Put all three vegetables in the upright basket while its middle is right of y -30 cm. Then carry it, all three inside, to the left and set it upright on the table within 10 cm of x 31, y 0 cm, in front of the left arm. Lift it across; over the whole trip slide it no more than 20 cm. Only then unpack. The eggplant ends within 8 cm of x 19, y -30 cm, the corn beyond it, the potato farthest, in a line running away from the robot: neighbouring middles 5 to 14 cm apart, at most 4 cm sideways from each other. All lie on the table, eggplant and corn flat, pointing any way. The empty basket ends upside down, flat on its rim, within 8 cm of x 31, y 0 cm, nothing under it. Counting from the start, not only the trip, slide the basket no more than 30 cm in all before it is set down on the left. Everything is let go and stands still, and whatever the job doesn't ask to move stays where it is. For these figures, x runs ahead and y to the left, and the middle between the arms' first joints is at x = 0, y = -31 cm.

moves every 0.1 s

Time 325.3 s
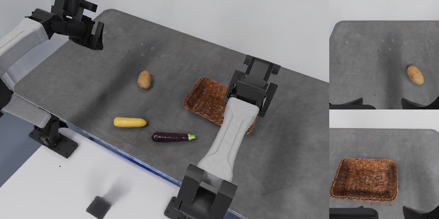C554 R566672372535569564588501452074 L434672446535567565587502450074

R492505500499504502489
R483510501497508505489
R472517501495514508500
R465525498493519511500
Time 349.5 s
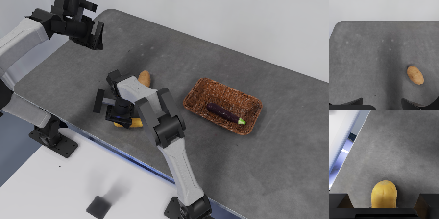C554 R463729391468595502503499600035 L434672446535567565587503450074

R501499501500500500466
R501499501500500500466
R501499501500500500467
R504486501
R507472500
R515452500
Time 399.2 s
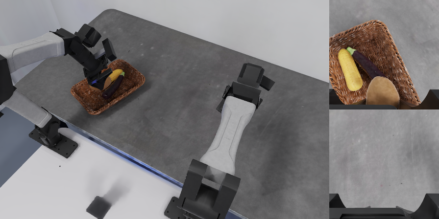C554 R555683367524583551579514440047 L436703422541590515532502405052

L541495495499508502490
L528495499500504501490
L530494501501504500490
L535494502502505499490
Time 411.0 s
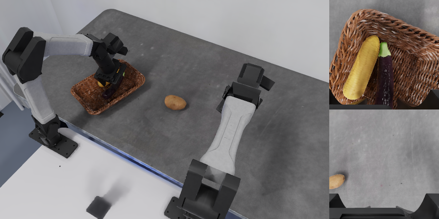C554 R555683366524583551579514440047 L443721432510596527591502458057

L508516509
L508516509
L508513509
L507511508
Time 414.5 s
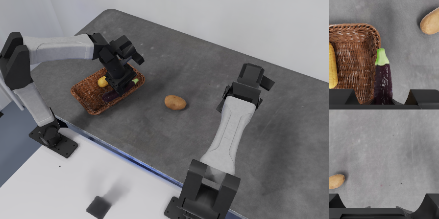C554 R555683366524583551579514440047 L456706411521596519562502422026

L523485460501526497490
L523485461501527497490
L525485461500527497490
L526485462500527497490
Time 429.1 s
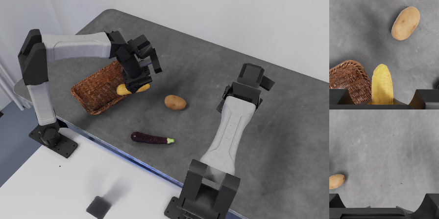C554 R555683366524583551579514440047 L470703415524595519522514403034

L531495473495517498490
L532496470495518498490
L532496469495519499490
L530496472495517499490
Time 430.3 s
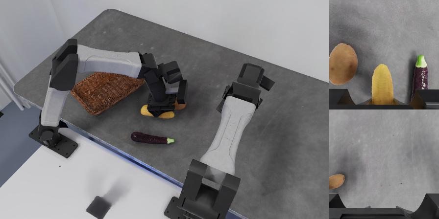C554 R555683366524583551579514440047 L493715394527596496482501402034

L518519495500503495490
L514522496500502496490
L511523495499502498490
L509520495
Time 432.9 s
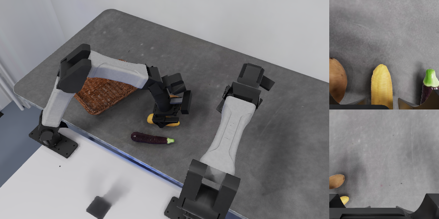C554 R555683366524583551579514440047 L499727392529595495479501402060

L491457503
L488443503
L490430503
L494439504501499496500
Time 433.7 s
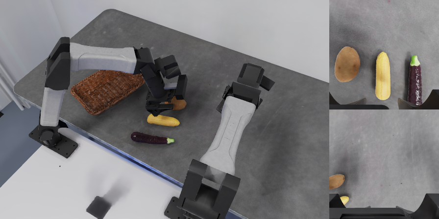C554 R555683366524583551579514440047 L493707394531595496481501402060

L468463512502488498500
L460472514503484498500
L454477517504482499500
L453477521505479497500
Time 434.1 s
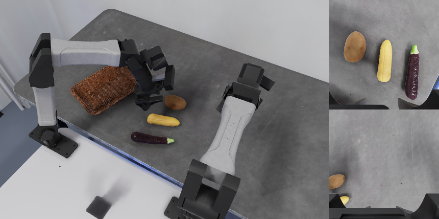C554 R555683366524583551579514440047 L482701396532595499492501400060

L457477524506478496500
L461480522506479495500
L462481523507478495500
L461482524507477494500
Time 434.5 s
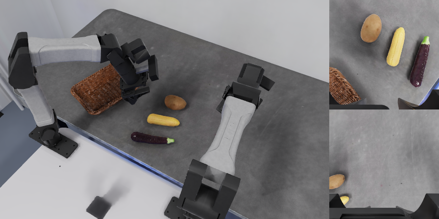C554 R555683366524583551579514440047 L469698401533594507509504401060

L464482523507478494500
L462482524508478494500
L462482524508478494500
L463484522507479495500
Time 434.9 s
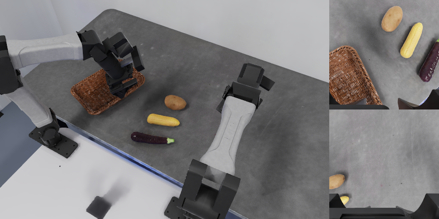C554 R555683366524583551579514440047 L458695406534592517528507404060

R491501504499500502493 L461484522507478495500
R483503509499500503493 L459484522507478496500
R480504510498501504500 L459486520506479497500
R472507515497502505500 L459486519506480497500
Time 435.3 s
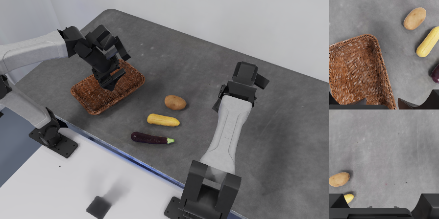C554 R550683369521583552579517442041 L447691413535590528546510412060

R469509518495503506500 L457487517506480498500
R466509520495504507500 L455489516505480498500
R465508520495505507500 L454488515505480498500
R465507519495505507500 L453489514504480499500
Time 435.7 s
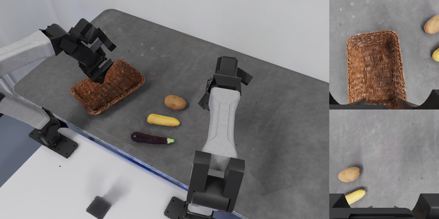C554 R540686374515586549579520442040 L437689418533587537559511420060

R464507520495505507500 L453490512504480499500
R463508520495505507500 L452491511503481500500
R463508520495506507500 L452492509502481500500
R463509520495506507500 L453492508502482500500
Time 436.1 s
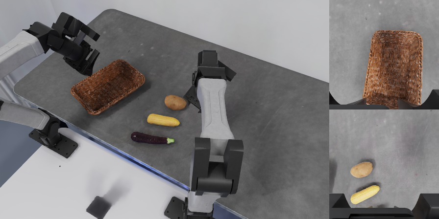C554 R525689382507589545577524441040 L423685425526584548577512437060

R463509520495505507500 L455493507502484500500
R463509521495505506500 L456494506501485500500
R463508521495504506500 L458493505501485499500
R461508521495504507500 L459493504501486498500
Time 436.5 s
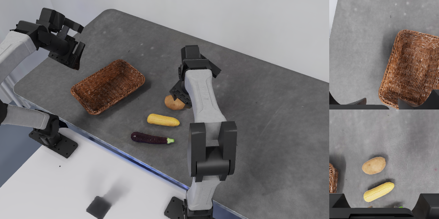C554 R515691388502590542575527439040 L411684430518582554587512452060

R461509520495504507500 L461491504502486497500
R460510519494504508500 L462489505503487497500
R458511519494503508500 L464488507504487497500
R457511520494503509500 L465486509505487497500
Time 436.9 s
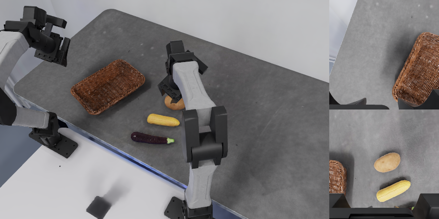C554 R502694396498592540572529437040 L396684433509582557595510471060

R456511519494502509500 L466484512506487497500
R455510518494502510500 L465481516506486497500
R454510518493502510500 L464479520507486497500
R454511517493502510500 L464478522508486498500
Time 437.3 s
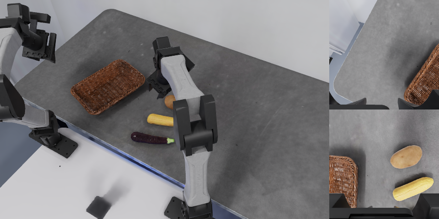C554 R489696404491592538569533436040 L385683436502581558599507488060

R454512517493501510500 L464479521509486498500
R454513515492501510500 L464479521509485498500
R457513513492501509500 L465479520508486498500
R467511507493501507500 L475480517508489499500
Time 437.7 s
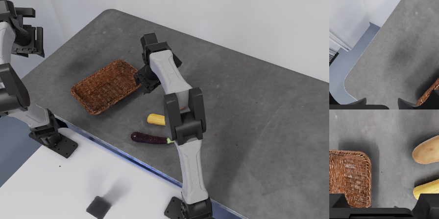C554 R477698411484592535566537435040 L374681441494579561600505503060

R472511504493501506500 L479480515507490499500
R476510503493501505500 L482481512507491499500
R476509505494501505500 L480481512507490499500
R477511502494500505500 L481483511506491499500
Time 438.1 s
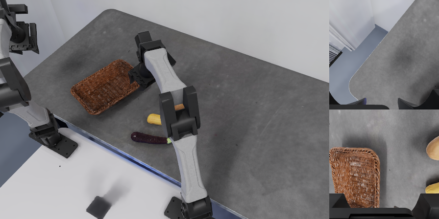C554 R471699414480592535564539434040 L369679444491578562599504509060

R480512499493500504500 L485484510506492499500
R483511499493500503500 L487484509506493499500
R484510499494500503500 L488484508506493499500
R485510498494500503500 L488483508505493499500
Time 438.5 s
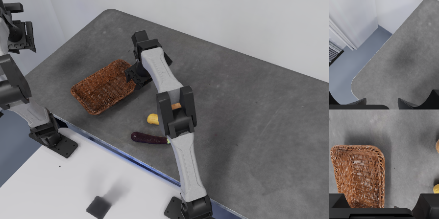C554 R467700416478592533563539433040 L365679445488578562599503515060

R485511497494500502500 L488483509505494499500
R485511498494499502500 L489484508505494500500
R487511497495499502500 L491485506505495500500
R490511495495499502500 L494486504505496500500
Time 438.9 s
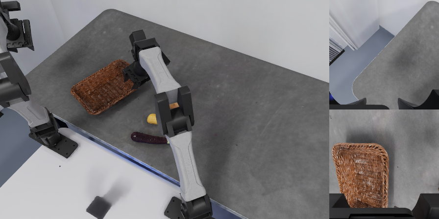C554 R465700417477592533562540433040 L364678446487577562598502518060

R493511494495500501500 L494486504505496500500
R494511494495500501500 L495486504504496500500
R494511494495500501500 L495486504504496500500
R494511494495500501500 L496488503504497500500
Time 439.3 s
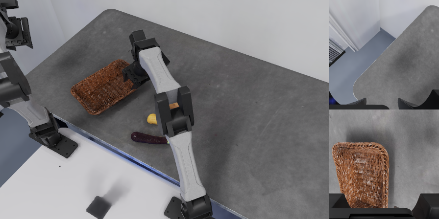C554 R464700417476592532562540432040 L363676447486575564598502520060

R495511494495500500500 L497494501
R496510495496499500500 L499498500
R498506497
hold
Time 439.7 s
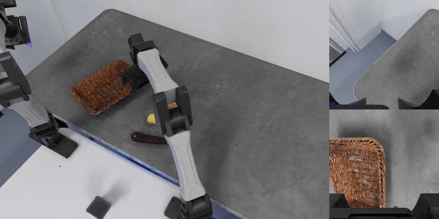C554 R463703415476593527562537431040 L362675447485575565598501522060

R500496501
R500496502
R500496503
R500496503
R500496502
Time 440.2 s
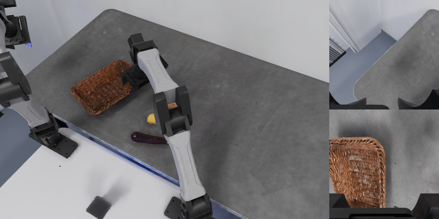C554 R463703415476593527562537431040 L362675448485575565598501522060

R501497502
R501498501
R501498501
R501498501
R498510505
R494521509
R492531512
R490539513
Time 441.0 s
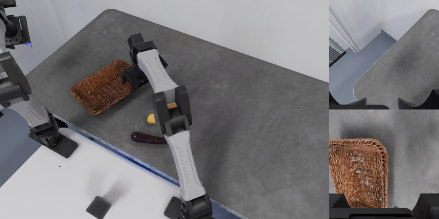C554 R462705418475592529562539432040 L362675448485575565598501522060

R490541510
R492533506
R493527505
R493523505
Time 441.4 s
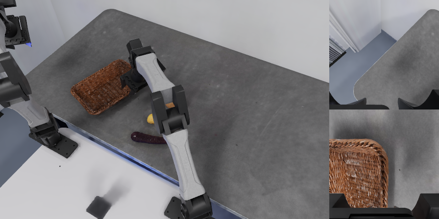C554 R460712419475592529563538432040 L362675448485575565598501522060

R494524505
R495525504
R495526503
R495525503
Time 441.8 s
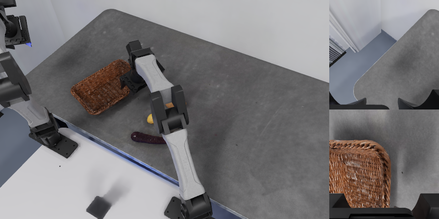C554 R459714421474592530562539432040 L362675448485575565598501522060

R495525502
R495524502
R496519502
R497516501
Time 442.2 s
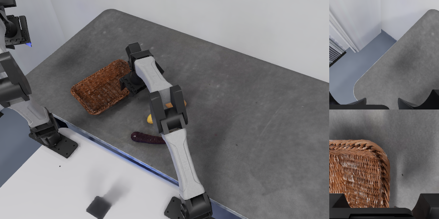C554 R459717421475592529563538432040 L362675448485575565598501522060

R497514501
R497513501
R498514500
R498514500
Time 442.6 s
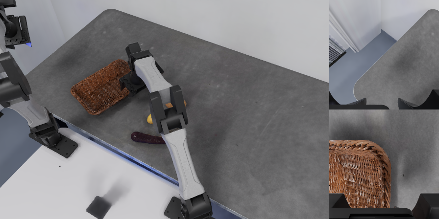C554 R458718422474592529562539432040 L362675448485575565598501522060

R498513500
R500511499
R501507499
R502502500
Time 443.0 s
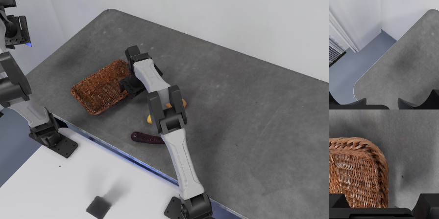C554 R458721421475593528562538431040 L362675448485575565598501522060

R502499501
R501498501
R501498501
R501498500
R501498500
R501498500
R501498500
R501498500
R501498500
hold
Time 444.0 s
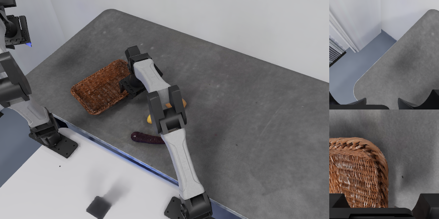C554 R458721421475593528562538431040 L362675448485575565598501522060

R501498500500500500460
R500498500500500500460
R501498500500500500475
R501498500500500500488
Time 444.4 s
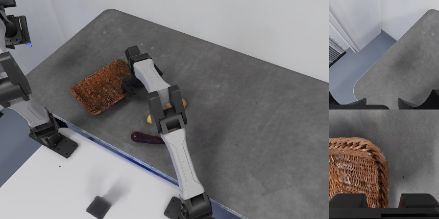C554 R457721421474592528562538432012 L362675448485575565598501522060

R501499499500500500488
R501499499500500500488
R502489501502502502490
R502479502504503504490
R505469503509497504490
R507460504513491504490
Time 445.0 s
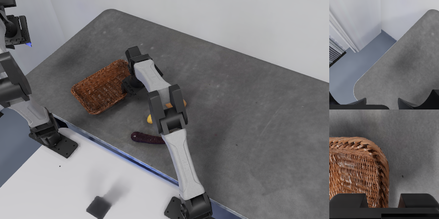C554 R458721421474592530562539432012 L362675448485575565598501522060

R508456507518484503490
R508452511522480502490
R504450514525476502490
R500448514526474502490
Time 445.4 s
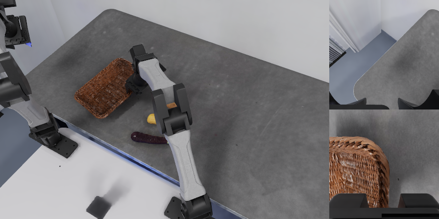C554 R463717420473590534573542447012 L362675448485575565598501522060

R497448513527473502490
R497449511527472502490
R498450511527472501490
R498451512527473500490
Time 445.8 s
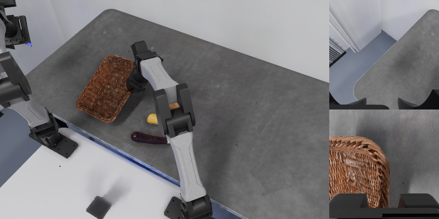C554 R464713420468586539584545469011 L362675448485575565598501522060

R498450512527473499490
R498450511527473498490
R498449511527473497490
R498449510527474497490
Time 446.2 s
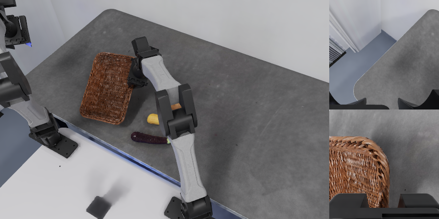C554 R465707422463581545590543497011 L362675448485575565598501522060

R497448510527474496490
R497448510527475495490
R496447509527475494490
R495446509527474493490
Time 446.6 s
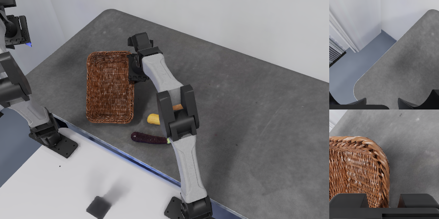C554 R467702423459577549591535522011 L362675448485575565598501522060

R495446509527475492490
R496445510528475491490
R495444510528475490490
R494443509528475490490
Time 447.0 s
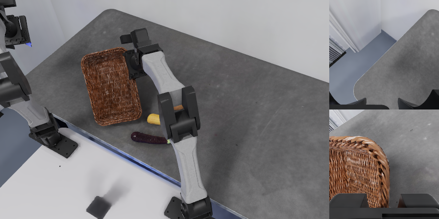C554 R467695424455573552586519548011 L362675448485575565598501522060

R493443508528475489490
R494443505528476489490
R494443504528477489490
R494443504529477489490
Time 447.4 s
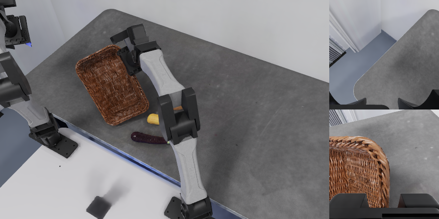C554 R467690426453569554576502565011 L362675448485575565598501522060

R493443504529478490490
R491442504530479491490
R488442505531480492490
R485443507532480493490
